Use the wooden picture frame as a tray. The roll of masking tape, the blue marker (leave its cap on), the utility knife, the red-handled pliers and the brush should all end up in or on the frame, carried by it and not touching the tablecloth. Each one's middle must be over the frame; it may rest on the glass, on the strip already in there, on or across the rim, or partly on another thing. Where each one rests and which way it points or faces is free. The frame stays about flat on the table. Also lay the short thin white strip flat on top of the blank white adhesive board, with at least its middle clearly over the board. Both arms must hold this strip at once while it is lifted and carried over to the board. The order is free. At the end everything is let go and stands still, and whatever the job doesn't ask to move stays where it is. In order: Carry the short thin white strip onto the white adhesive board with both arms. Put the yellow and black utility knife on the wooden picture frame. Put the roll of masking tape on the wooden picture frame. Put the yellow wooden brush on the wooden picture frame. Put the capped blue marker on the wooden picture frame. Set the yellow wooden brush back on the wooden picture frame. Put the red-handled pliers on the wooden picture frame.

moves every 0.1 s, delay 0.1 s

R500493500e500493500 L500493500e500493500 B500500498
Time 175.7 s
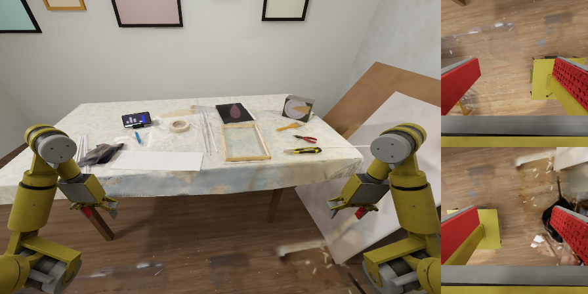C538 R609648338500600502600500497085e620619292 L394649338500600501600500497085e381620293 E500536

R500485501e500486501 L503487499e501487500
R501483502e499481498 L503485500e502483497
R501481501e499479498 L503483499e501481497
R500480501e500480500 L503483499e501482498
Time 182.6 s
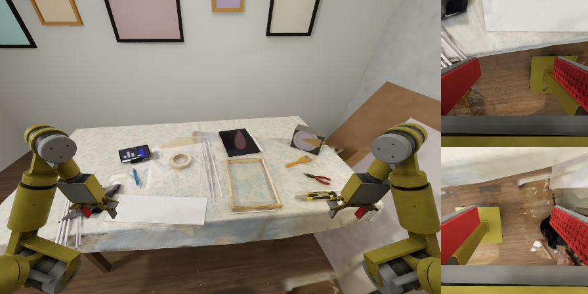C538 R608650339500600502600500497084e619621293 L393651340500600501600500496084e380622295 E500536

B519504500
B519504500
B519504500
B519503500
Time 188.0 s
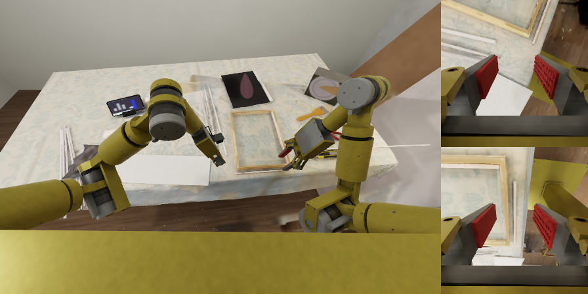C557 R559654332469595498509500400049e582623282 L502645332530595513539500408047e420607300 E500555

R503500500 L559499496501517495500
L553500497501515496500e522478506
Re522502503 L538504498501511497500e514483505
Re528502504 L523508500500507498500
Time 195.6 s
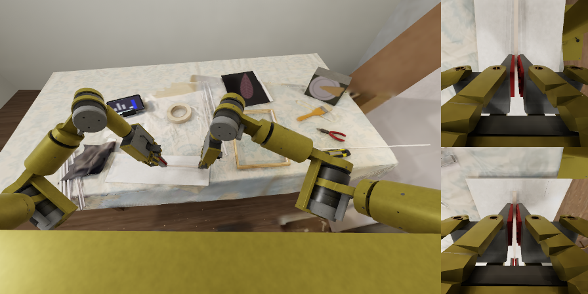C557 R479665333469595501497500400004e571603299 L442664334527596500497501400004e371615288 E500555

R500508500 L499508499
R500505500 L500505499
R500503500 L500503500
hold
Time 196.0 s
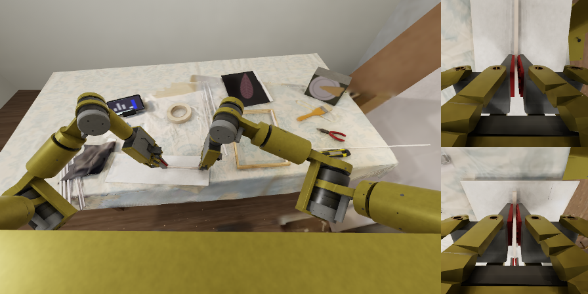C557 R479667333469595501497500400004e571604299 L441667334527596500497501400004e371616286 E500555

hold
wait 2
R500500500500500500517 L500500500500501500516
R500500500500500500517 L500500500500501500516
R500500500500500500513 L500500500500500500513
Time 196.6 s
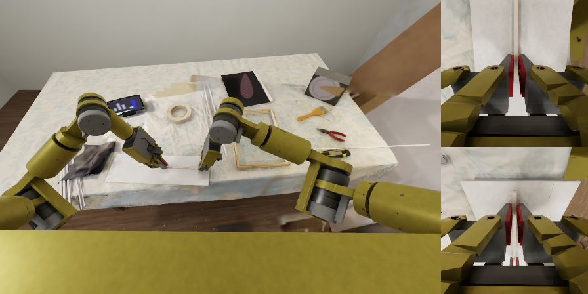C557 R479668333469595501497500400012e571604298 L441668334527596500497500400010e371616286 E500555

hold
hold
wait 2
R500496500 L500496500
R500492500 L500492500
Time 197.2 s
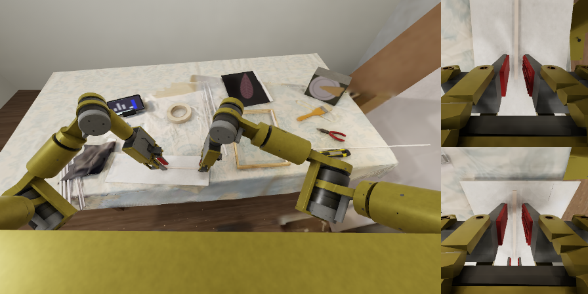C557 R479668333469595501497500400019e571604299 L441668334527596500497500400017e371616287 E500555

R500480500500500500536 L500480501500500500532
R500469500500500500536 L500469501500500500532
R508469500500500500526 L497469510500497500524
R517475500500500499508 L494475517501493500506
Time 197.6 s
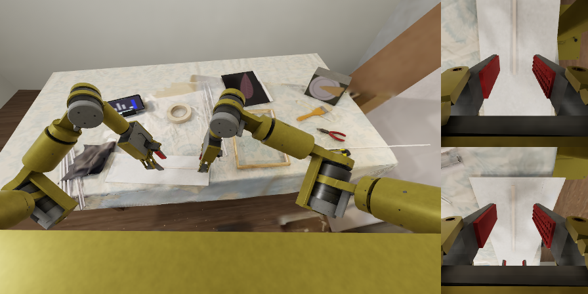C557 R480659332469595500497500400051e572601301 L441659335526597499498500400046e372613290 E500555

R534485499500499498500 L487485532501486501500
R549495499500498498500 L481494545500481502500
R558500498500498497500 L477498552499478503500
R565501497499498496500 L475499557499476503500
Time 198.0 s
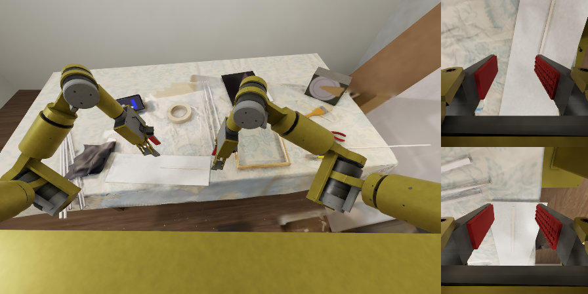C557 R496653332472596500499500400054e582602303 L434654349524597505521500402048e373607296 E500555

R567501497499498496500 L474499559500475503500
R567501497500498497500 L474498559499475503500
R566501497500498497500 L475498557499476502500
R567501497499498496500e535514488 L476497557499476502500
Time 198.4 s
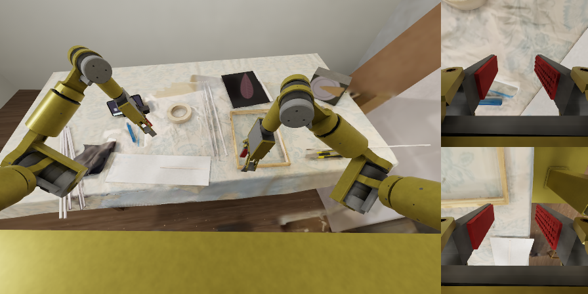C557 R524653330477597498503499400054e601607302 L423654374516598511555500417048e377599303 E500555

R567500497499498496500e533513486 L480498546498480502500
R565501496500499497500 L485497536499485501500
R567501497500499496500 L491498521500491501500
R567501497499498496500 L496498509500496500500
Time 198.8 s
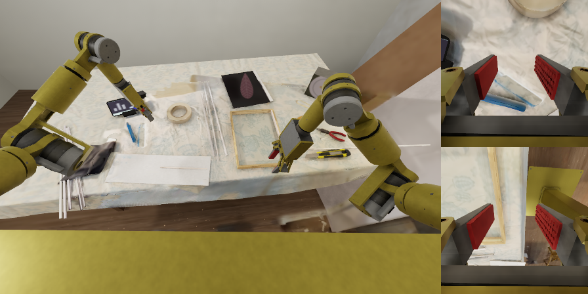C557 R553653329483598497506498400054e617611297 L415654392511599513575501434048e384588311 E500555

R567500497500498496500 L499499504
R566500496500499496500e537500481
R566500496500499496500e536500479
R564501496500499496500
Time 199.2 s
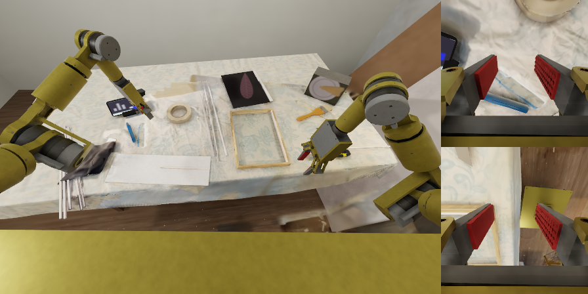C557 R581653328489599496510497401054e635611290 L414653394510599514577501436048e385586312 E500555

R552501497500499497500
R541500498500499497500
R525500498
R512500499
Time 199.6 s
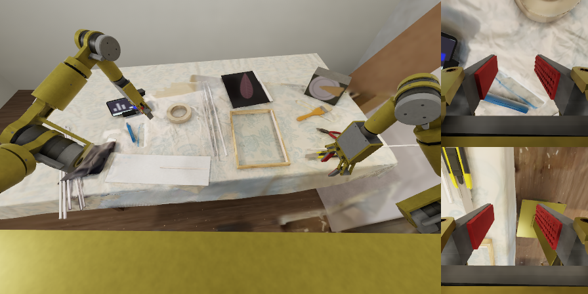C557 R602654326493600496511497401054e647609283 L414653394510599514577501436048e385586312 E500555

R504500500
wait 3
B504497500
B508493500
B511490500
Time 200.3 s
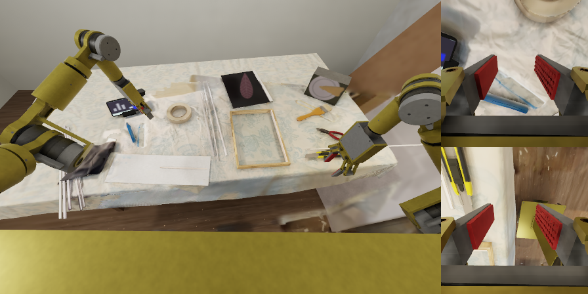C557 R603654326494600496512497401054e649608283 L414653394510599514577501436048e385586312 E500555

B514488500
B514487500
B514487500
B514487500
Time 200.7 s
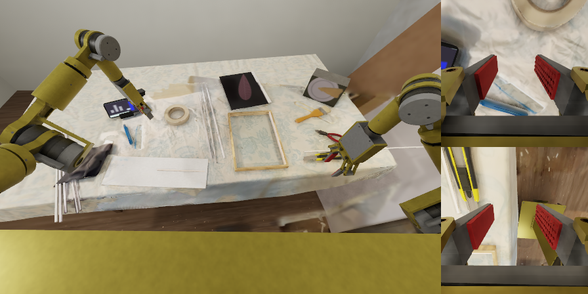C557 R603651325493600496510497401054e647606280 L415651396511599513576501435048e384583314 E500555

B514488500
B514488500
B514488500
B514487500
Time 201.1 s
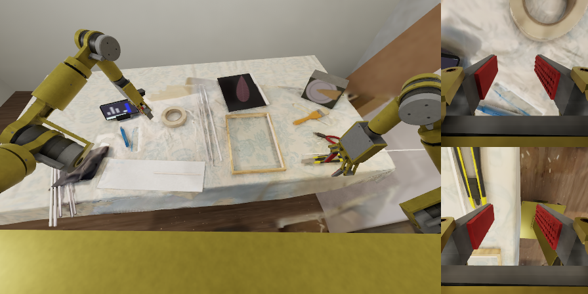C557 R602654326494600496511497401054e647609282 L414654396511599513577501436048e384587314 E500555

B514487500
B514487500
B515487500
B515487500
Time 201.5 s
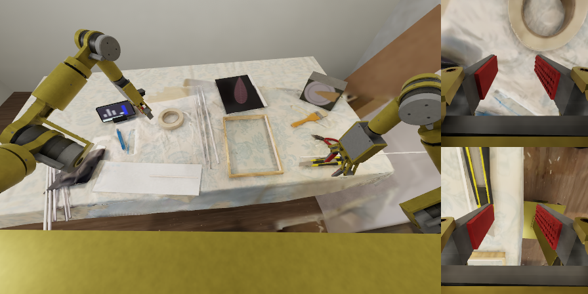C557 R604654325494600496510497401054e649609281 L415654395511599513577501436048e385586313 E500555

B515487500
B514487500
B514488500
B514488500
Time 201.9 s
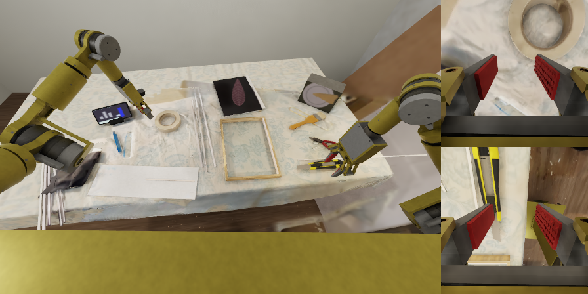C556 R607655328493600496509497400054e651610283 L419655399511599513576501435048e388587318 E500555

B514488500
B514487500
B514487500
B514487500
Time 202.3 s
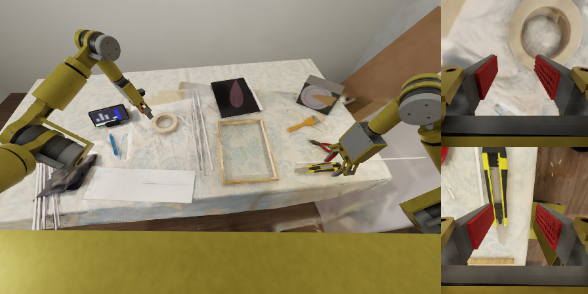C557 R606653326493600496509497400054e650608281 L418653397511599513576501435048e387586316 E500555

B514487500
B514487500
B514487500
B514487500
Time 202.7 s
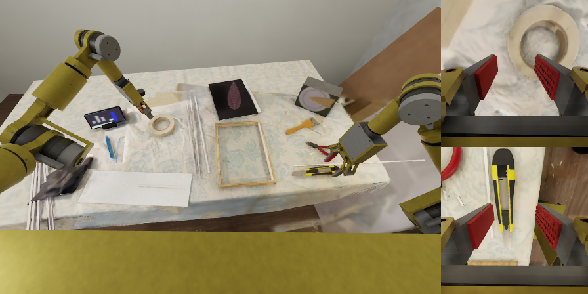C556 R604654330494600496512497401054e649608286 L414653397510599514577501437048e385586315 E500555

B511491500
B507494500
hold
hold
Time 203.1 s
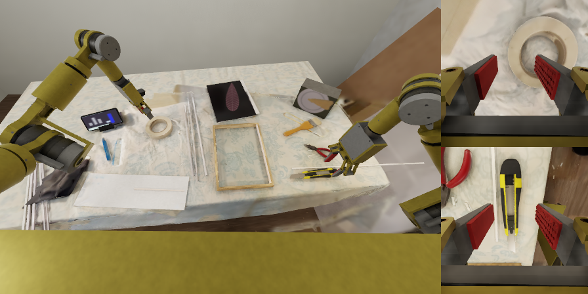C557 R605655326493600496510497401054e649610282 L416655397511599513576501435048e386588315 E500555

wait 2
R499505500
R498510500
R495517500499500502500
R492523501499501503500
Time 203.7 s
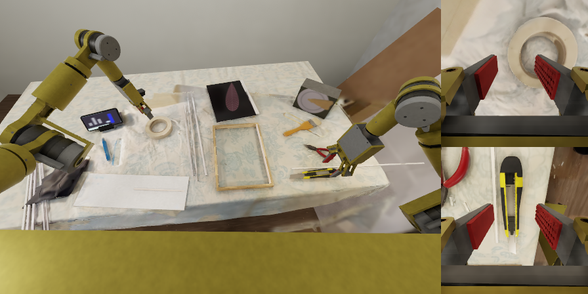C557 R605662323492600496511497401054e650615277 L417659393511599513576501436048e387591311 E500555

R494522501
R496520500499500501500
R497515499
R499510499
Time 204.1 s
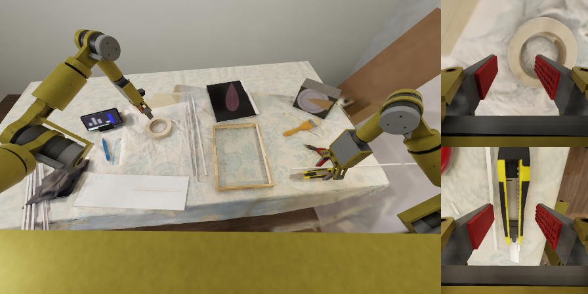C557 R602671324490599495510496401054e650618274 L417659393511599513576501436048e387591311 E500555

R500506500500500500460
R500503500500500500460
R500502500500500500460e496504498
R501501500500500500467e496503499
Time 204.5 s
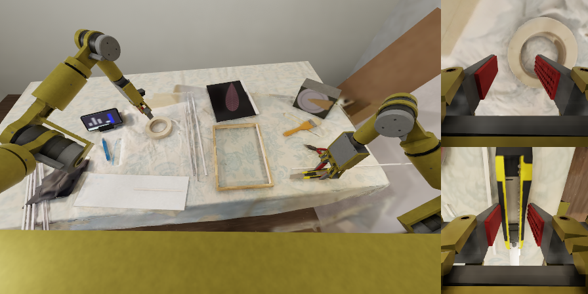C557 R602673324490599495510496401034e650619273 L417659393511599513576501436048e387591311 E500555

R500500500500500500467
R500500499500500500467
hold
hold
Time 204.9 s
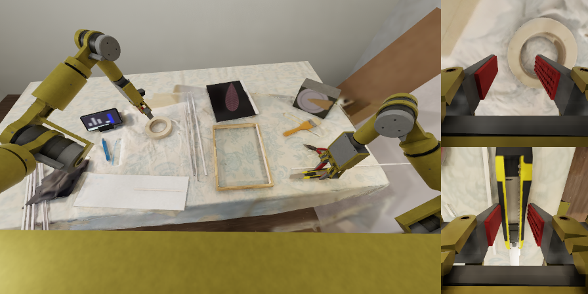C557 R602673324490599495510497401034e649620273 L417659393511599513576501436048e387591311 E500555

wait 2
R500497500 L500506500
R500493500 L500511500
R500480501 L501518501
R499469501 L502524503499500501500
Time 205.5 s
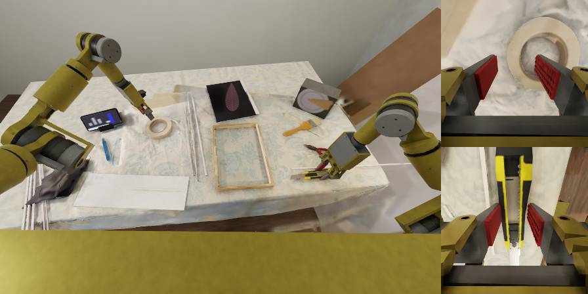C557 R603671323490599494510495401034e648619274 L417661394511598514577500436048e387592311 E500555

R491470507 L501524502
R483474512 L501521501
R467484520501500498490 L501515500
R453494528501501497490e455496534 L501511499
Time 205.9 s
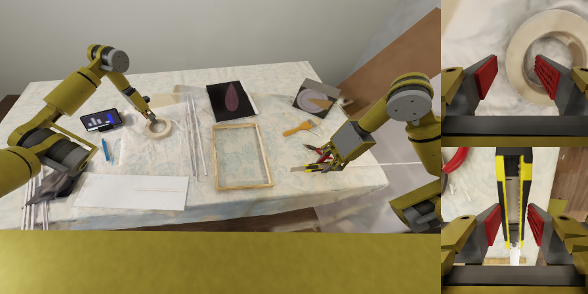C557 R597660327491599495509496401034e643615283 L418670395511599513577500436048e389594311 E500555

R443498533501500498490e446494535 L500507500500500500460
R437498536502500498490 L500504499500500500460
R436498537502500497490 L500502499500500500461
R437498536501500497490 L500501500500500500472
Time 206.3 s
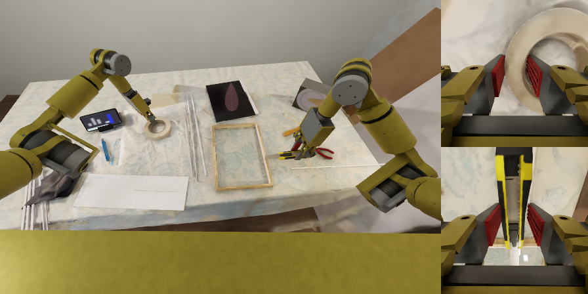C557 R573660341495600496508497400034e622611297 L418673395510599513577501436028e389595310 E500555

R438499534501501497490 L500500500500500500472
R437498536502501497490 L500500500500500500472
R443500532501500497490
R447502530501500497490
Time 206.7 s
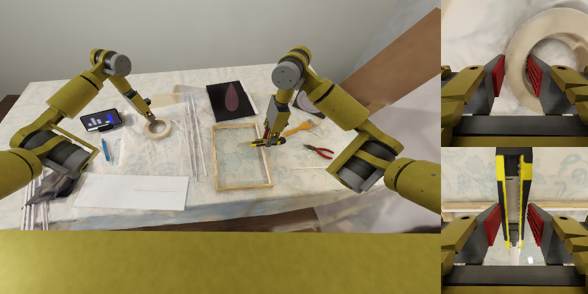C557 R547660357499600498506498400034e598599308 L418673395511599513577501436028e389595310 E500555

R463508521
R478512512
R489515506500500499490
R497515500e497495501
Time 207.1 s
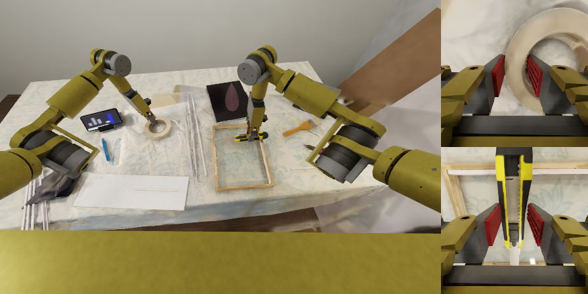C557 R534665365501600499506499400034e582588310 L418673395511598514577500436028e389595310 E500555

R499512500e502497502
R502509500
R501505500
R500503500
